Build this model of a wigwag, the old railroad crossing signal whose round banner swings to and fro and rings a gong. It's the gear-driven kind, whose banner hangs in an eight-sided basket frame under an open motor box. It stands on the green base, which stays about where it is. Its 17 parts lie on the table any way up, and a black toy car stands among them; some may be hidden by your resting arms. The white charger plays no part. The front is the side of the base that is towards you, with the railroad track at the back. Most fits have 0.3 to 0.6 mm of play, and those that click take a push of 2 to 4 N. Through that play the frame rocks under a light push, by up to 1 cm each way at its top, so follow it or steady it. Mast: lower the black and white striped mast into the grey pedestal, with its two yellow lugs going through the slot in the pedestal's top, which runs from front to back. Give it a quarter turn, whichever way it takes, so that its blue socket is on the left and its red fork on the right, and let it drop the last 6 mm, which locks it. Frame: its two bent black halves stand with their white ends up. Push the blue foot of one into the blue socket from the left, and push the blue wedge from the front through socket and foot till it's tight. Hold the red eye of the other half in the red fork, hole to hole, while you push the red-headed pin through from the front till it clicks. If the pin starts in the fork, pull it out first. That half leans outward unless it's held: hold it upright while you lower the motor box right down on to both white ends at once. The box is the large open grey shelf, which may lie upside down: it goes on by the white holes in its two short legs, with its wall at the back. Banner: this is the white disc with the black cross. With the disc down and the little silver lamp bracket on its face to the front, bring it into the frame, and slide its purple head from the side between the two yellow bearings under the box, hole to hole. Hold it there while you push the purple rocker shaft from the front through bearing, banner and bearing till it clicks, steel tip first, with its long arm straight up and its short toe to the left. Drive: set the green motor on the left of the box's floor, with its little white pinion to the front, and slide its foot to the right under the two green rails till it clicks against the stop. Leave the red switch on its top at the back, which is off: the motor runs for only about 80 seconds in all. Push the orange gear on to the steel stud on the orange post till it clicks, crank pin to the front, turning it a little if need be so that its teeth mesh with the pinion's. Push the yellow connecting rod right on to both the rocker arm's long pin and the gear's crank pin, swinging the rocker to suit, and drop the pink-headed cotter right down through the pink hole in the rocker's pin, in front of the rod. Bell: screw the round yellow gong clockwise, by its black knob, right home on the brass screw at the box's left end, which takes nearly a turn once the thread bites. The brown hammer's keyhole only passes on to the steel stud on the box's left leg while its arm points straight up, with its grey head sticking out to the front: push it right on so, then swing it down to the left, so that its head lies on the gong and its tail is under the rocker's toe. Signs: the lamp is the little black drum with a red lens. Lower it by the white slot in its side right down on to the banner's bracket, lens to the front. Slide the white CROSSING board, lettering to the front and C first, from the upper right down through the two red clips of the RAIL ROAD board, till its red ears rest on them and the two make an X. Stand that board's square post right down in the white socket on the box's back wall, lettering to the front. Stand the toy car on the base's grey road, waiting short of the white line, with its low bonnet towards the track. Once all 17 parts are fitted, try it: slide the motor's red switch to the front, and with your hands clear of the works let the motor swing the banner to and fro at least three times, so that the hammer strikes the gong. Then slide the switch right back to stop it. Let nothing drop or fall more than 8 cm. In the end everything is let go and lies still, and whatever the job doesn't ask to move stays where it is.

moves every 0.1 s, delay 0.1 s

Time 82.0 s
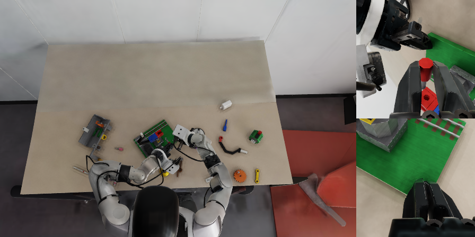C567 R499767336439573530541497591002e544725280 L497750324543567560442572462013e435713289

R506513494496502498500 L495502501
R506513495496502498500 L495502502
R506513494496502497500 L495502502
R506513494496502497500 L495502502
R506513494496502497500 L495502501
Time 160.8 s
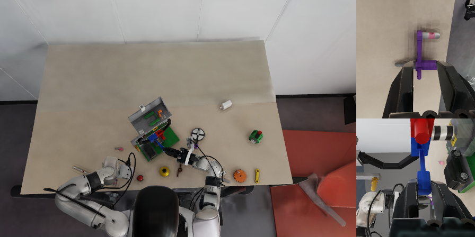C567 R487747319406503533503600500014e536743263 L431760289477596486490484402024e417695267

R499498499
R499497499
R500497499
R500497499
R500497499
hold
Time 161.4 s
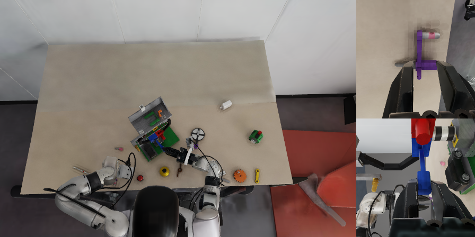C567 R487746319406502533502600500014e535743263 L431760289477596486490484402024e417695267

hold
hold
hold
R499501501499500500490
R498501502
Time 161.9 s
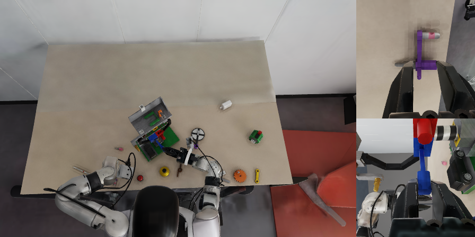C567 R487746319406501533501600499014e535743263 L431760289477596486490484402024e417695267

R498500502499499500490
R498499503
R498499502
R498500502
hold
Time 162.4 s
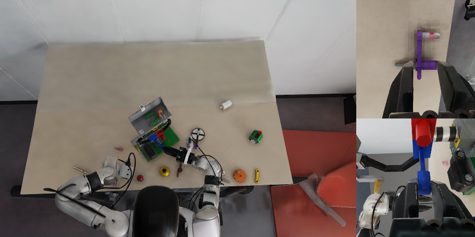C567 R486746320406500533500600498014e535742264 L431760289477596486490484402024e417695267

hold
hold
hold
hold
hold
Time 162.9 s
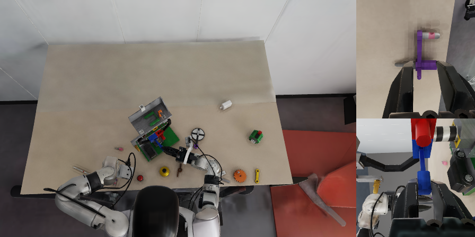C567 R486746320405501532500600498014e535742264 L431760289477596486490484402024e417695267

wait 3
R499499501
R499499502
R499500502499500501490
R498501501
R498501501
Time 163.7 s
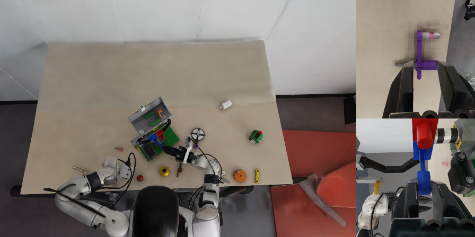C567 R486746321405501532500600498014e535742265 L431760289477596486490484402024e417695267

R498500502
R498500502
R498500501
R498500501
R498500501
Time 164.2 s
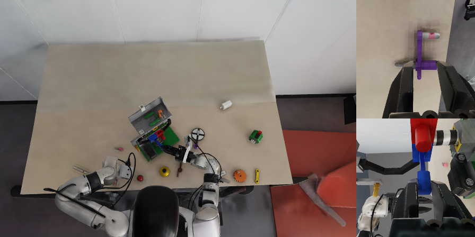C567 R485746321405501532500600497014e535742266 L431760289477596486490484402024e417695267

R497500501
R497500501
R497500502
R496500502
R496500503
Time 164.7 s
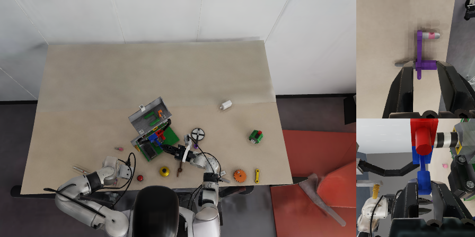C567 R485746322405501532500600498014e535741266 L431760289477596486490484402024e417695267

R495500503
R495500504
R495500504
R496500503
R496500503e503498502
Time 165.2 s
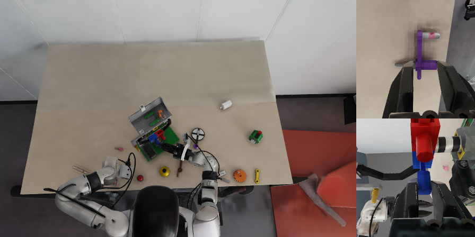C567 R483746324405501532500600497014e534740268 L431760289477596486491484402024e417695267

R496500502
R497499503
R497499503
R497500503
R498500503
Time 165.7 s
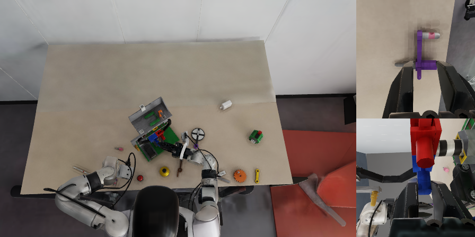C567 R482746325405501532500600497014e535739269 L431760289477596486491484402024e417695267

R498500502
R497500503
R497499503
R497499504
R500500500
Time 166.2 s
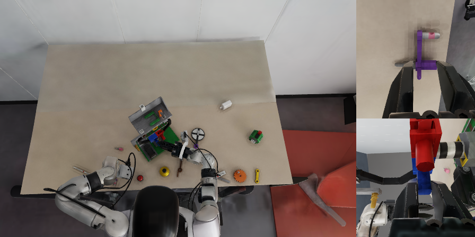C567 R481746326405500532499600497014e534739270 L431760289477596486491484402024e417695267

hold
hold
hold
hold
R499499501
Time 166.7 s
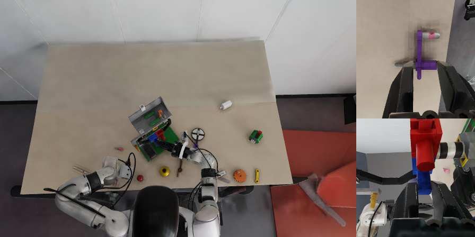C567 R481746326405501532500600497014e534739270 L431760289477596486491484402024e417695267

R499499502
R498499503502500504490
R498500504506500506490
R498498504500500499490
R497495504492500491490
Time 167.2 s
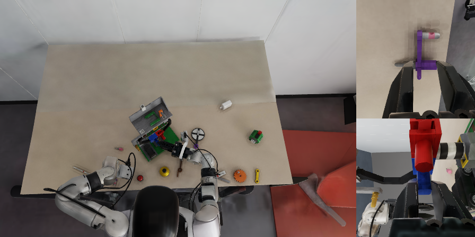C567 R481746326405497531496600499014e534738271 L431760289477596486491484402024e417695267

R499497504498501496490
R501500503508501506490
R500498502504500502490
R500496502494500493490
R501496503495501495490
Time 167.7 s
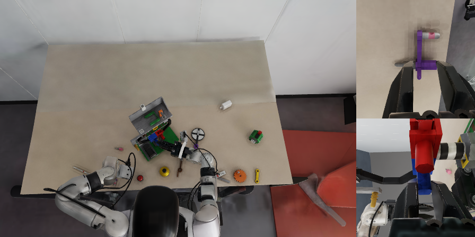C567 R480746326405500531499600497013e534738271 L431760289477596486491484402024e417695267

R502498503502501502490
R501499501505501504490
R502499500503501502490
R502499501
R501499501
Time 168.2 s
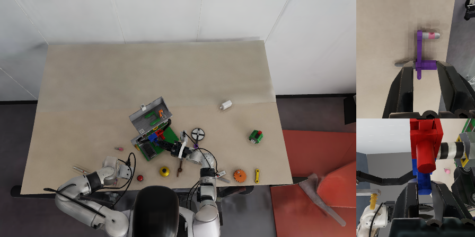C567 R481746326405501532500600496013e533739271 L431760289477596486491484402024e417695267

R501499501
R501499501
R501499501
R501499501
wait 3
R500499502
R499499503
R498499503503500503490
R497499504506500505490
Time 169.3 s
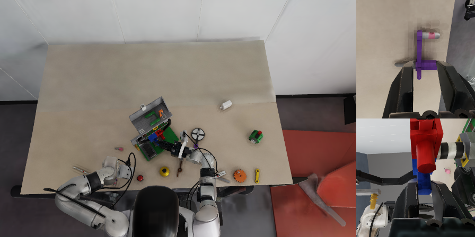C567 R480746326405500532499600497013e533739271 L431760289477596486491484402024e417695267

R498497504499500499490
R497495504491500491490
R499497504498501497490
R500499504508502506490
R499498503504501503490
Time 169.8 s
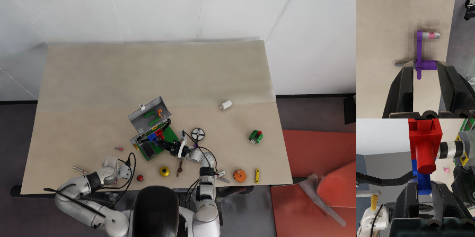C567 R480746327405502531500600494014e532738271 L431760289477596486491484402024e417695267

R499495503494501493490
R500496503495501495490
R501498503502501501490
R501498502505500504490
R501499501503501502490
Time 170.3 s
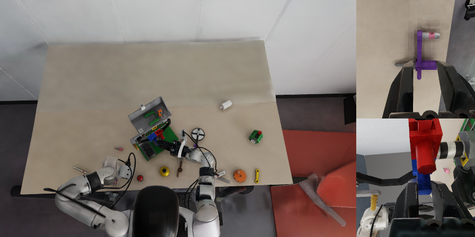C567 R480746327405502531500600494014e532739271 L431760289477596486491484402024e417695267

hold
R500498501
R500498502
R500498502
R500498501
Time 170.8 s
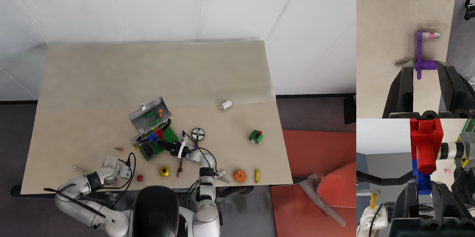C567 R480746327405501532500600496013e532739271 L431760289477596486491484402024e417695267

R500498501
R500498501
hold
R500499501501500501514
R500499501501500501509
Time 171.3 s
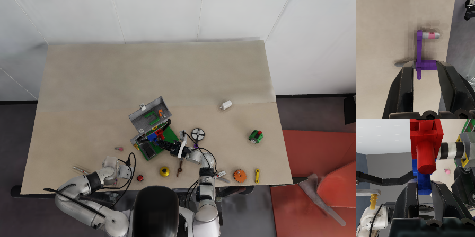C567 R480746327405501532500600496014e532739271 L431760289477596486491484402024e417695267

R500499500501500500506
R498503497
R498503497
R498503497
R499503497
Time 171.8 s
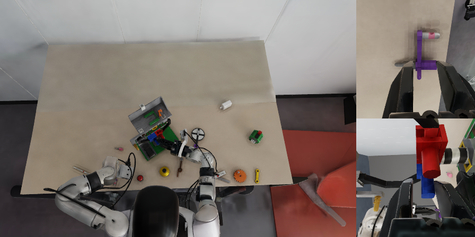C567 R481745328406500534499600497023e532739271 L431760289477596486491484402024e417695267

R499502498
R500502499
hold
hold
hold
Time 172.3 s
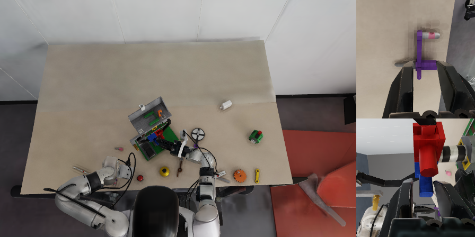C567 R480746327406500533499600497023e533738271 L431760289477596486491484402024e417695267

hold
R512502499500500500540
R525503498499500500540
R532505499499500498540
R531505498499500496523
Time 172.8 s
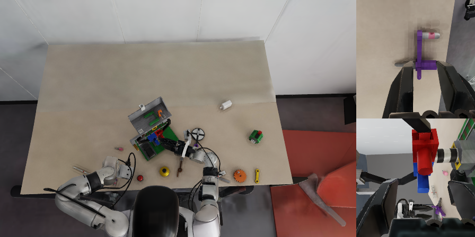C567 R487747327405502533501600497068e536738271 L431760289477596486491484402024e417695267

R525504503499502491510
R519502506500503487500
R514499510501505484500
R513498513501506481500
R511496514501506479500
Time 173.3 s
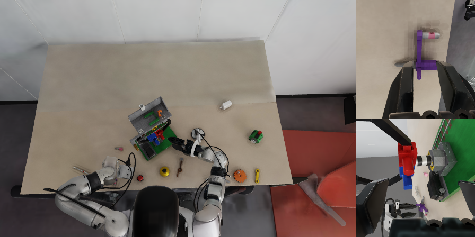C567 R495750329410524536524597495078e540736272 L431760289477596486491484402024e417695267

R512497514501506479500
R513499514501505479500e501494506
R514501514501505479500
R515503512500505478500
R515504510500505478500
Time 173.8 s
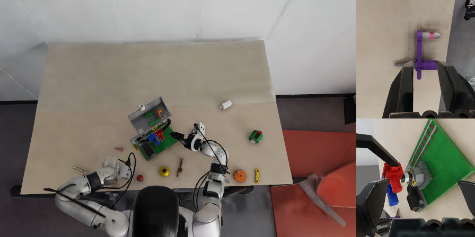C567 R500750334424550541552585492078e539734274 L431760289477596486491484402024e417695267

R518505509500505478500
R519506508500504478500
R520507507500504478500
R521509506500503477500
R522510506500503476500e495495506
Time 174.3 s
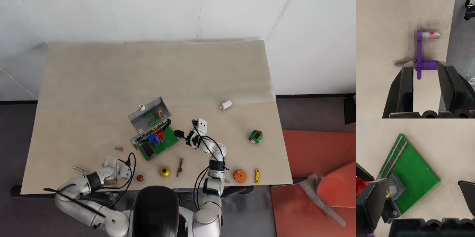C567 R507754337447573544577563488078e539732277 L431760289477596486491484402024e417695267

R523510505499503476500e495495506
R524510504499503476500
R525510503500503476500
R524509502500503477500
R521506503500503480500
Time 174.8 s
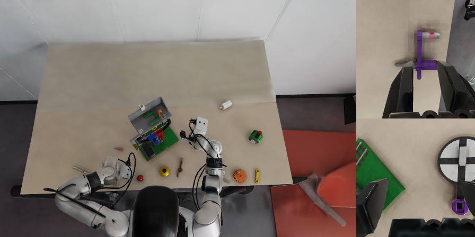C567 R516759339477587543594532485078e538730280 L431760289477596486491484402024e417695267

R518504503501502484500
R512502502501502490500
R511502502501502491500
R510502502500502491500
R510503501500501491500
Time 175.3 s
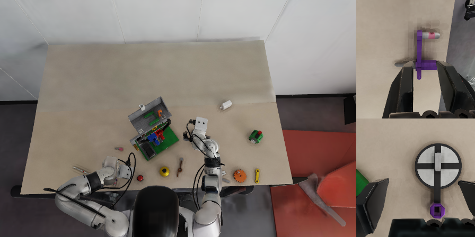C567 R522761339497590544598512483078e537729280 L431760289477596486491484402024e417695267

R510503502500501491500e504497501
R511502502500502491500
R509501502500502493500
R503500501501501497500
R502499501
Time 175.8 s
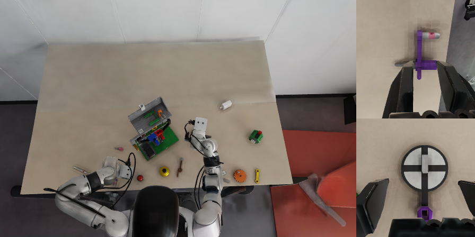C567 R525763339506590543598501483078e538728280 L431760289477596486491484402024e417695267

R503498502
R503499501
R503500501
R503500501
R502500500
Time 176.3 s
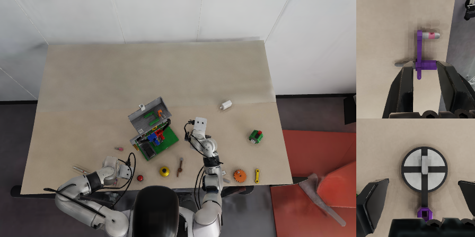C567 R525762340507590544598501482078e538728280 L431760289477596486491484402024e417695267

hold
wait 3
R500503501
R501505503
R501507503
R501508503
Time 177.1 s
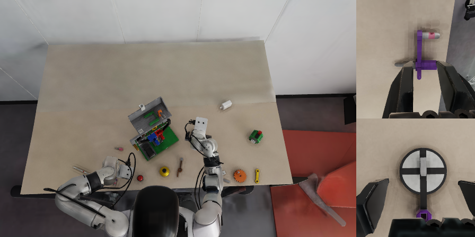C567 R526764340507590543598501481078e538728280 L431760289477596486491484402024e417695267

R500507504
R501505504
R501505504
R500505504501501499500
R500504504
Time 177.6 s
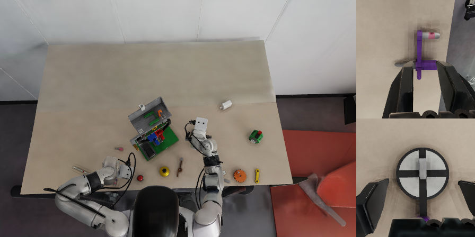C567 R527767341508590543598501481078e538728281 L431760289477596486491484402024e417695267

R500504504
R499505504
R499504504
R499503504
R499502503
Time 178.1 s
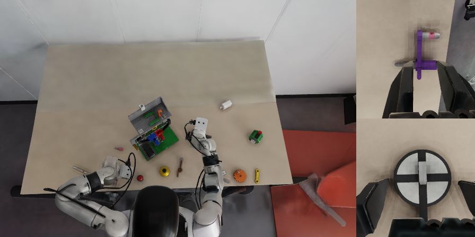C567 R527769342508590543598501480078e538728281 L431760289477596486491484402024e417695267

R499501503
hold
hold
hold
hold
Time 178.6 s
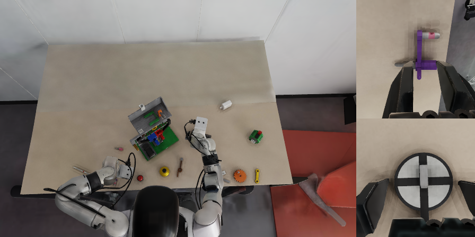C567 R527769343508589544598501480078e538727281 L431760289477596486491484402024e417695267

R500501499499499500460
R500501499499499500460
R501500499500500499460
R501500500500500499460
R501500500500500500460
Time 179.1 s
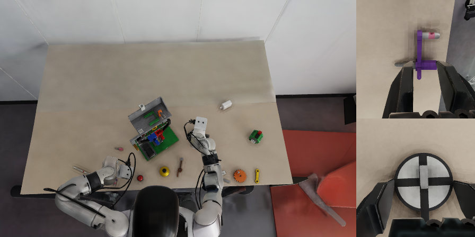C567 R527770343508589544598501480063e538727281 L431760289477596486491484402024e417695267

R500501500500500500460
hold
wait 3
R500491500500498500490
R500482500500496500490
R499479501500491501490
